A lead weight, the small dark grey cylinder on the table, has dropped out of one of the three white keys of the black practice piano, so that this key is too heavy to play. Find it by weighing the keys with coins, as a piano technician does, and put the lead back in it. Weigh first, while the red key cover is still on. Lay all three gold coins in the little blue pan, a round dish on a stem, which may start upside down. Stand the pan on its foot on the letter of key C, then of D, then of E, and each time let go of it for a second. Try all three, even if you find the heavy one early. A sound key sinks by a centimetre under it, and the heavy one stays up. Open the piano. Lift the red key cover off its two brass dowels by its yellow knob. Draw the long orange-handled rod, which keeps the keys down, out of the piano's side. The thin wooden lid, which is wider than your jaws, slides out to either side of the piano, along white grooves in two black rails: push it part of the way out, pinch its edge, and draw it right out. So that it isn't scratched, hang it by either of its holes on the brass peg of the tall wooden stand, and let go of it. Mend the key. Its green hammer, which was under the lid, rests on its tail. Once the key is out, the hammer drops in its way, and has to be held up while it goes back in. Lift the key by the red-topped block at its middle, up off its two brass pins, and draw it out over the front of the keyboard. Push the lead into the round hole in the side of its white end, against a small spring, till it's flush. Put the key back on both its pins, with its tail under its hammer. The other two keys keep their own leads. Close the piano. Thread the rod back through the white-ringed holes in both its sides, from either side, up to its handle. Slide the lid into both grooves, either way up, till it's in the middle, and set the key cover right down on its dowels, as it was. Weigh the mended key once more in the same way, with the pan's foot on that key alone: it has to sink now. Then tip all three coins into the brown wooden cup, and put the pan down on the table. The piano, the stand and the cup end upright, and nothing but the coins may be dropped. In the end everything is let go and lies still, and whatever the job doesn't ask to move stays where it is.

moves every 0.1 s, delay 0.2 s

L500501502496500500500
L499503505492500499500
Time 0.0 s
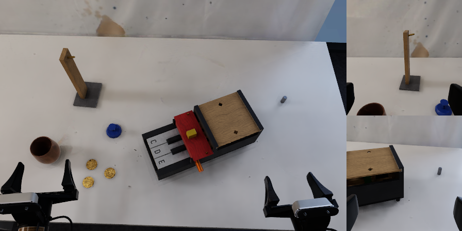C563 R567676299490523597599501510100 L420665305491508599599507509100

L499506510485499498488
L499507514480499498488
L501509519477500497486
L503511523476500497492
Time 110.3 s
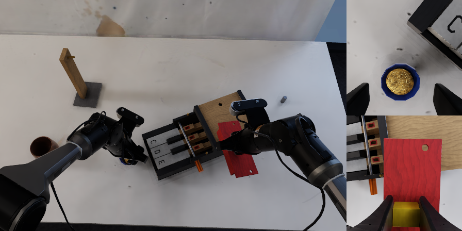C563 R538676320476593527596519522026 L461706326506599511587500450068

R529514490500505505490
R535518488499507506490
R534523491500507506490
R532527495500507506490
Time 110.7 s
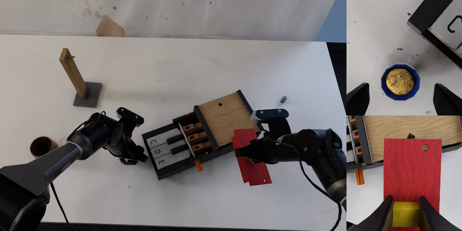C563 R548679315472592528596524516026 L461706326506599511587500450068

R532530497500507506490
R521520500501505504490
R519523503500506503490
R521530506499507504490
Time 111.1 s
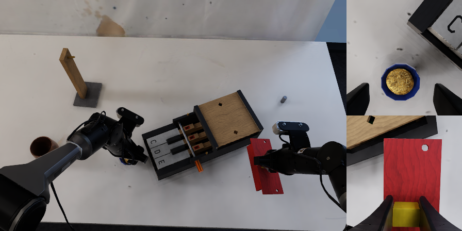C563 R558687312469590530595530508026 L461706326506599511587500450068

R526538507499508505490
R519530505499506504490
R519530506499506503490
R520532507499507504490
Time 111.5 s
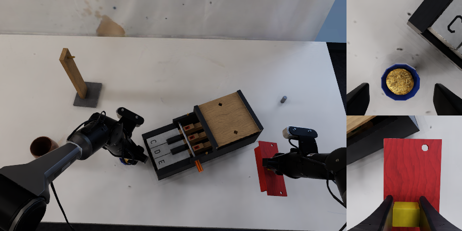C563 R565695313467589532594534502026 L461706326506599511587500450068

R521536507499508504490
R518534506499507503490
R514529504499505502490
R511525503499504502490
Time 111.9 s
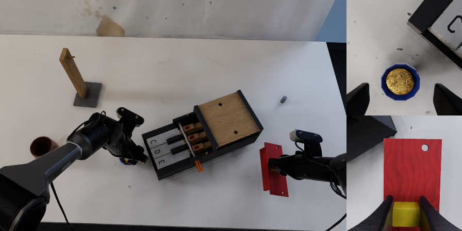C563 R571703315466588534593538495026 L461706326506599511587500450068

R507518500499503502490
R504517498498503502490
R502517497498502501490
R502517497498502501490
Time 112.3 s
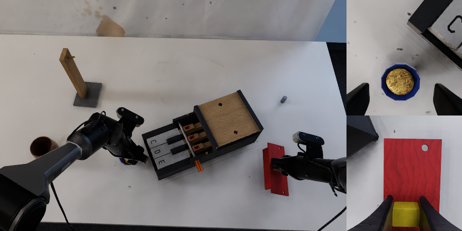C563 R574709317466587536592539493026 L461706326506599511587500450068

R502514497
R502514496
R502515496
R501513495
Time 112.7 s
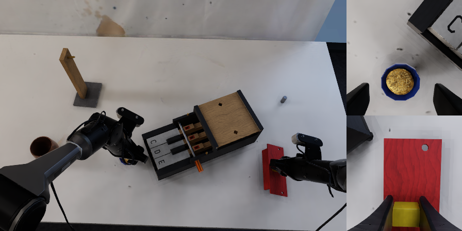C563 R574712317466587536592539492026 L461706326506599511587500450068

R501512495
R501512495
R501511495497501501490
R501509495497502501490
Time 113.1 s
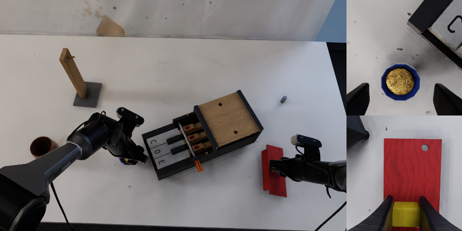C563 R575714317466587536592539492026 L461706326506599511587500450068

R501507496498502501519
R501507496498502501519
R501507495498501501516
R501507495
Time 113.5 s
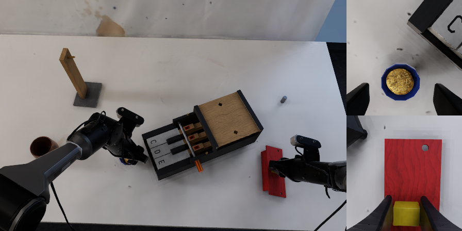C563 R575715317466587536592539492035 L461706326506599511587500450068

R501507495
R500507495497501501500
R500507495497501501500
R500507495497502501500
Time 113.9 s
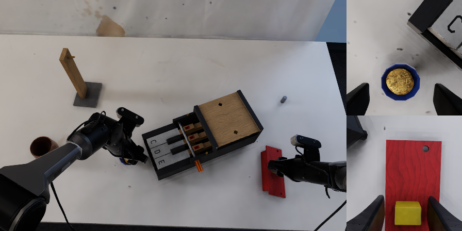C563 R575715317466587536592539492043 L461706326506599511587500450068

R500507495
R500507495
R500507495
R500507495
R500506495
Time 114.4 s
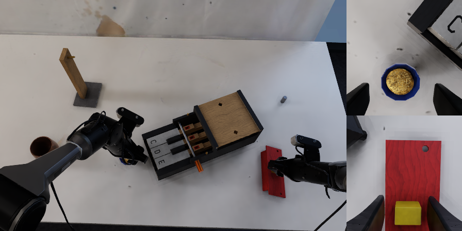C563 R575715317466587536592539491043 L461706326506599511587500450068

R500504496
R500502498
hold
hold
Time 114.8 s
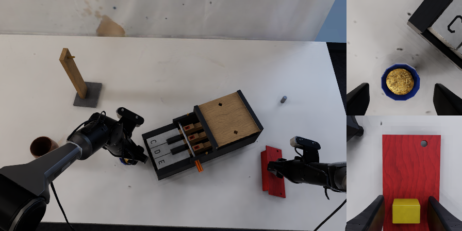C563 R574716316466587534591539490043 L461706326506599511587500450068

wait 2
R499486499500500500500
R498471500
R497466500
R484466501501495497500 L505496506504496497500
R472469501501491494500 L511492512507493495500
R468473501501491494500 L513491514508492494500
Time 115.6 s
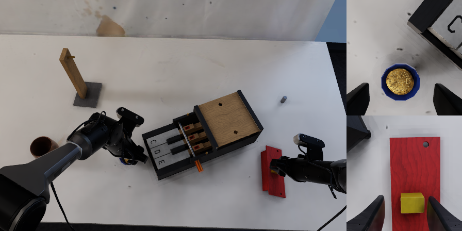C563 R574710316467588534591539488043 L461706326506599511587500451068

R465478500502491494496 L518488520511490492495
R461482499502490493500 L523485524514489490495
R467485501503491494500 L521487521513491491500
R468485502504492493500 L524488523513491490500
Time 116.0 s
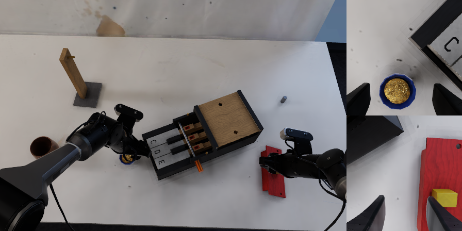C563 R564703316469590531594533497041 L464704329510598519592498460065

R466485503505491492500 L526488524513490488500
R470486504506493494500 L523490521511492490500
R468486504506493494494 L524491523511492488493
R464486503507491494494 L526492524511491487493
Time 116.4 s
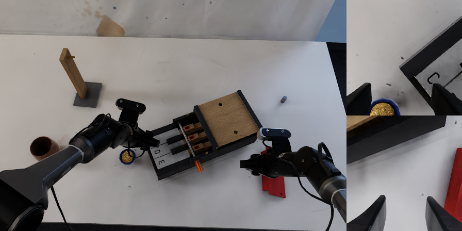C563 R552701314473592527596526507040 L471700336517593533595493471064

R466486504507492495500 L524495521509492488500
R465487503507492495500 L525496521509492488500
R461487502507491494500 L526496522508493487500
R462489502507492495500 L525496521508493487500
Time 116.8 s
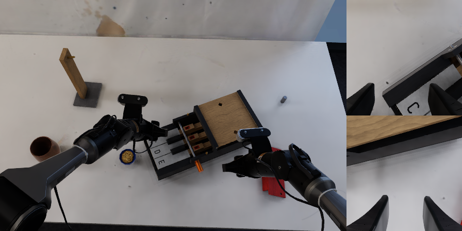C563 R542699314477593528597519516035 L477697343524586545597484480057

R461492503507492494495 L525496521507494486492
R458494503508491494495 L525497520507495485492
R456495503508491494500 L525497521507495485500
R456499504508491494500 L529498524507495481500
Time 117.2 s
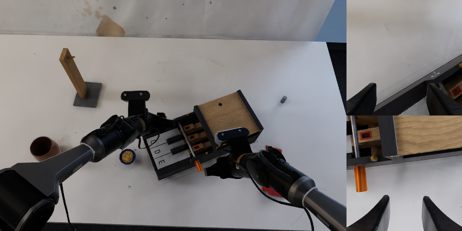C563 R530697313481593530596511526032 L484695349530579554595472487051

R457503506508491494500 L533499527506494477500
R470502506507494496500 L534500528506495475493
R483498505505497499500 L534501528504496474493
R491495504503498501500 L532500527503498474493
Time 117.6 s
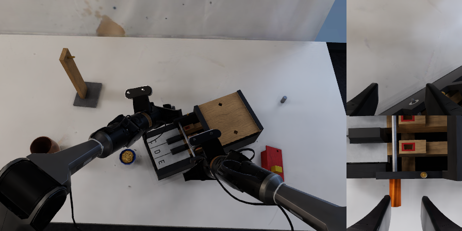C563 R518699314486593534593501535031 L492695357540568561589454492048

R494494504503498501500 L530500527502500473500
R494494504502498501500 L527499525502501473495
R494494504502498501500 L526499523501502473500
R494494504502498501500 L524498521500503474495
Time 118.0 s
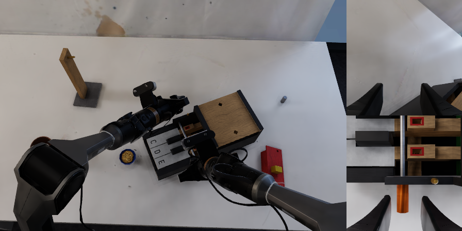C563 R516700314487592536593500536031 L501696365555553565573431495039

R494495503 L522497520499504473500
R495495502 L519496518499505474500
R495495502 L517496516498506475500
R495495502 L512497510499505482500
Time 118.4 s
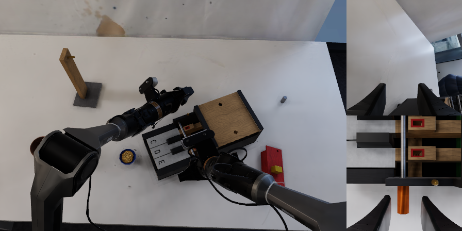C563 R516700314487592536593500536031 L508695373568536564550414496033

R495495502 L510497508499505483500
R495495502 L509497507499505483500
R496495503 L508497508499505483500
R497497502 L507497506499506484500
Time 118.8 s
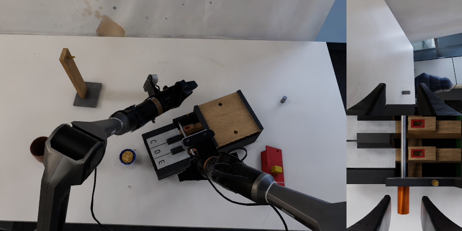C563 R515699314486592536593500536031 L512694378577523560531405497033

R498498501 L506497506499506484500
R498499501 L506496505499506484500
R499499501 L504498503499505488500
R499499501 L503498501499504490500
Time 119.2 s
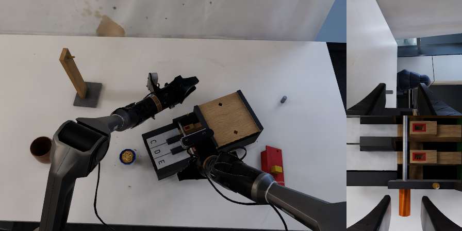C563 R515699315486592536593500537031 L513694381582511556514401499033

L503498501499504490500
L503499500500503493500
L502500499500503495500
L502501498501502498500
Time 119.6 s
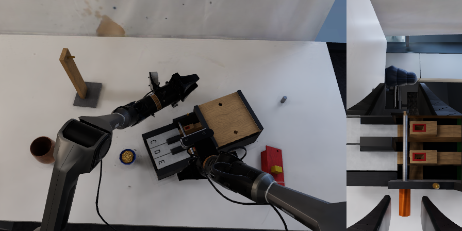C563 R515699315486592537593500537031 L514693382584503554503400501033

L501501498
L501501498
L501501498
L501501498
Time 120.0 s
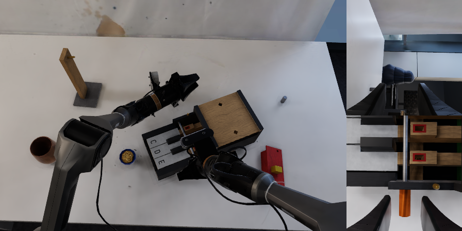C563 R515699315486592537593500537031 L514693382585502553502400501033

L501501498
L501501498
hold
hold
hold
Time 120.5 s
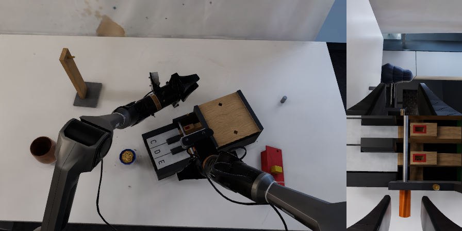C563 R515699315485592537593500537031 L515693382585501552501400501033

hold
R499506499
R499511499
R500514499
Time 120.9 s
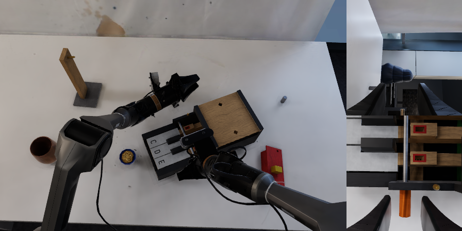C563 R515699315485592537593500538031 L515693382585501552501400500033

R502515498
R504515498
R504513497
R504513497
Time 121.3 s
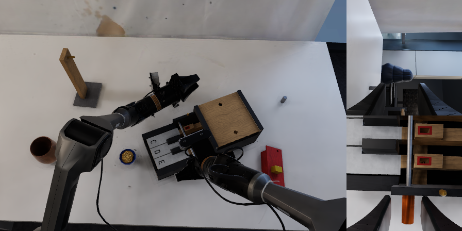C563 R513701316484591538592500539031 L515693382585501552501400500033

R503512497
R503512497
R504510497
R504508497
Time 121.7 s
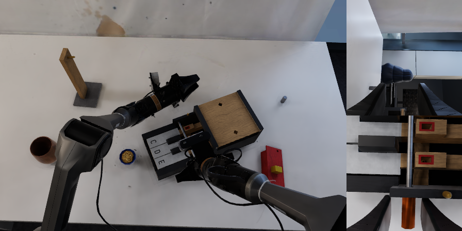C563 R513704316484591538592500539031 L515693382585501552501400500033

R504506497
R504505497499501500492
R504505497499501499492
R504505497499501499485
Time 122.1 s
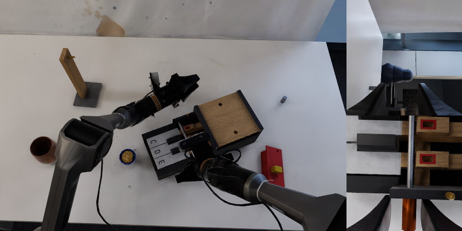C563 R513705316484591538592500539029 L515693382585501552501400500033

R505505497499501499486
R504505497499501499489
R502504496499501500491
R502504496499501500495
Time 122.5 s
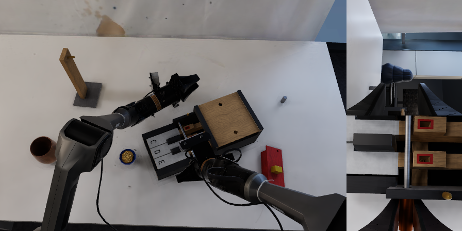C563 R514705316485591538592499538014 L515693382585501552501400500033

R502505496499501500495
R502504496498501500495
R502504496
R502504496
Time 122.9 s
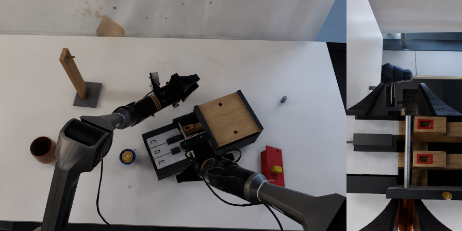C563 R514705316485591539592499538013 L515693382585501552501400500033

R502504496
R502504496
R502504496
R502504496
R502504496
R502504497
R502504496
R502504497
R502504497
R502504497
R508504483
R514505469
R514505470
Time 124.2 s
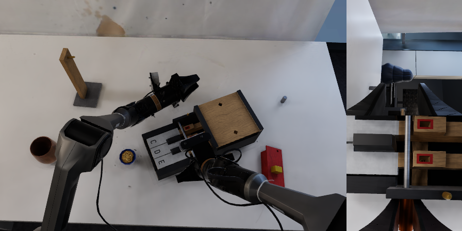C563 R514705316484591539592500538013 L515693382585501552501400500033

R515505466
R517504463
R515503468
R516502467
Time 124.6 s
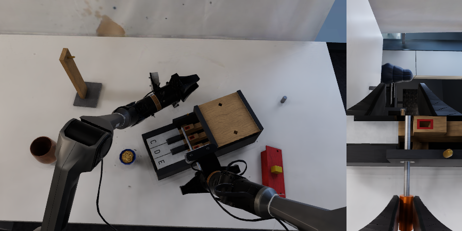C563 R517706307484591538593501537013 L515693382585501552501400500033

R517500465
R515499471
R515498471
R516497469
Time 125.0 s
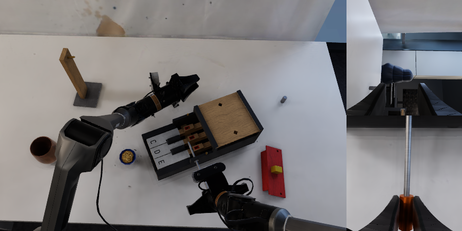C563 R522707295485592536593501537013 L515693382585501552501400500033

R514497475
R517496475501501500490
R520496472
R518496477501502499490
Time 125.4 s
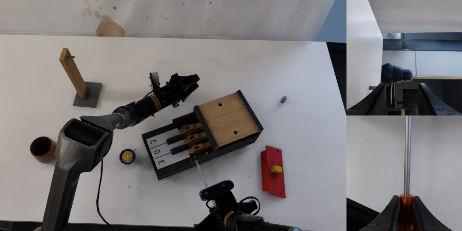C563 R526708284485592536593501537013 L515693382585501552501400500033

R527498495500510498490
R537499510499517497490
R535500513499516496490
R537500517499518495490
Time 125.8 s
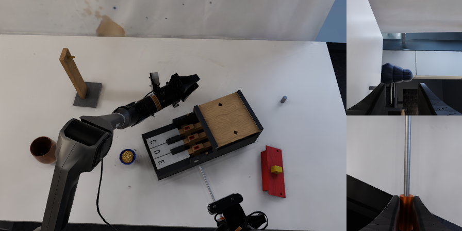C563 R531707277485592536594502535013 L515693382585501552501400500033

R539499520499519495490
R534498518500517496490
R535498520500517495490
R537497524501518495490
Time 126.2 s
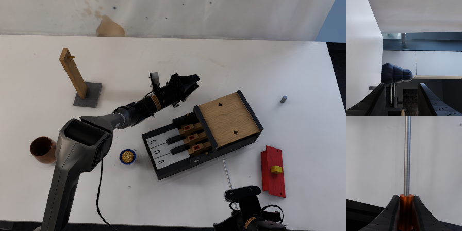C563 R541707282495593536599499516013 L515693382585501552501400500033

R531497520501515496490
R531496522501514497490
R532495526501516497490
R525495523501513497490
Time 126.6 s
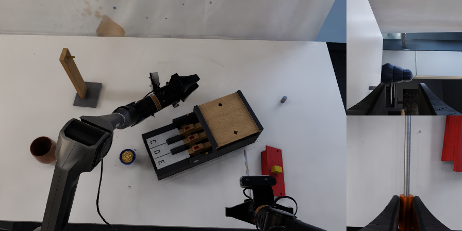C563 R551707288504593535600496498013 L515693382585501552501400500033

R521493526502512498490
R522493532502512499490
R522493532502512499490
R523494534503511499490
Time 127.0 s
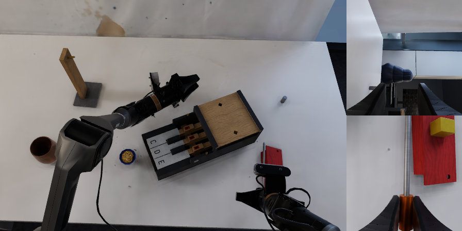C563 R560706295512593535598494483014 L515693382585501552501400500033

R524495536502511499490
R526494540503512499490
R519494530503508499490
R520496529502508500490
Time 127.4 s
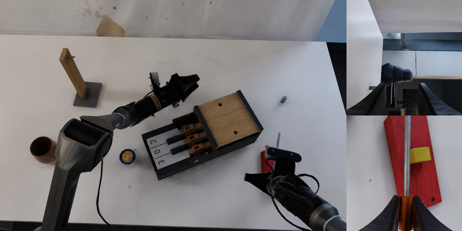C563 R567706305517593532595493469014 L515693382585501552501400500033

R524499532502509500490
R528500538502511500490
R521499529502508500490
R521501529502508500490
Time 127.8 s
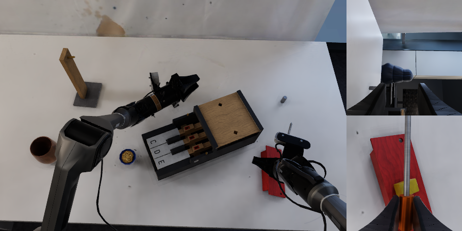C563 R574706314520593531591494460014 L515693382585501552501400500033

R524503531502509500490
R528505536503510501490
R523503528503508500490
R523504528503507500490
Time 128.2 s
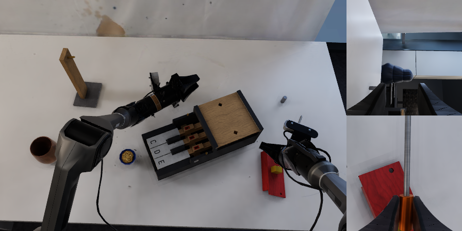C563 R581708323522593530587495451014 L515693382585501552501400500033

R526506531502508501490
R528507534503509501490
R521503525502507500490
R517504520502506500490
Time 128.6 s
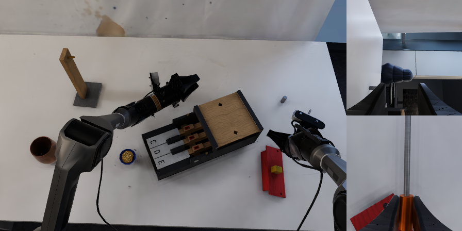C563 R588711332523593529583497444014 L515693382585501552501400500033

R517505518502506500490
R518505518502506500490
R514502513502505500490
R511503510502503500490
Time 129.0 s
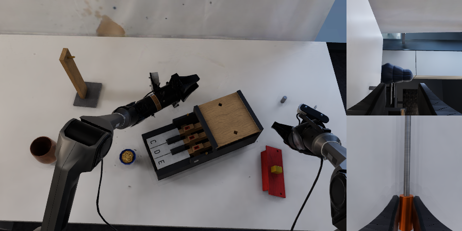C563 R592714338524593529579498439014 L515693382585501552501400500033

R508505507502503500490
R508506506502502499490
R507504506
R507503504
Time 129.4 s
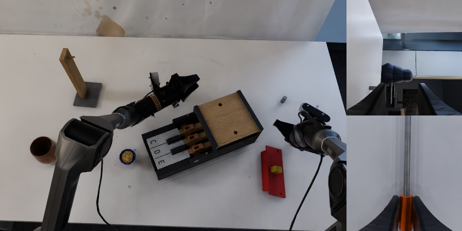C563 R594717340524593529578500437014 L515693382585501552501400500033

R506504503
R506504502
R506504501
R506504500
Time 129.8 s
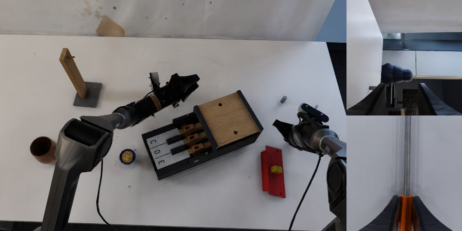C563 R594719342524592530578500437014 L515693382585501552501400500033

R506502499
R505501498
R505500498500502500514
R505500499500502500513
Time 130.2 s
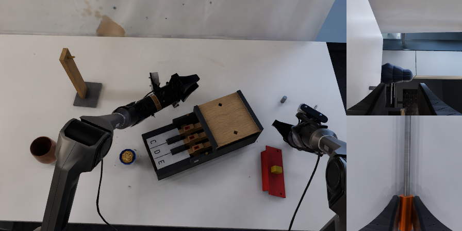C563 R595720342524592530578500437014 L515693382585501552501400500033

R505499499500502499510
R505499498
R505500498
R505500498
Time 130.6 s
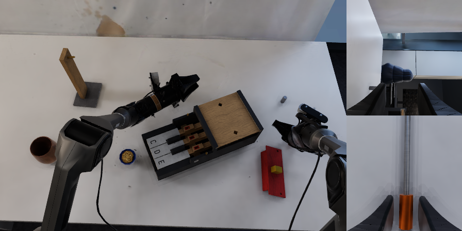C563 R595720342524592530577500437025 L515693382585501552501400500033

R505500498
R504500498
R504500498
R504500498
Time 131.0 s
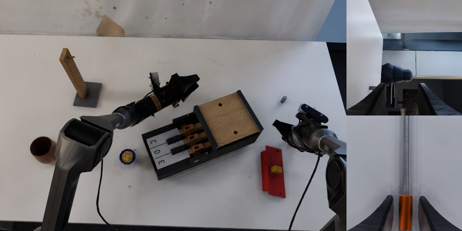C563 R595720342525592530577501436025 L515693382585501552501400500033

R504500498
R504500498
R504500498
R504500498
R503500498
R502500498
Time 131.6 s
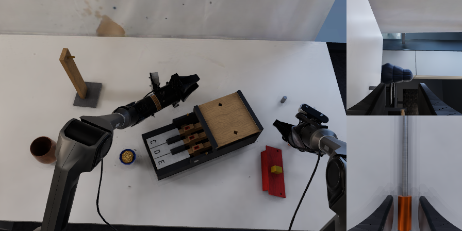C563 R595720342525592531577500436025 L515693382585501552501400500033

R502500498
R502500499
R502500499
R502500499
R502500499
R502500499
R502500499
R502500499
R502500499
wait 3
R500481498499499500500
R499462498
R488454493498492500496
R477454490498485501500
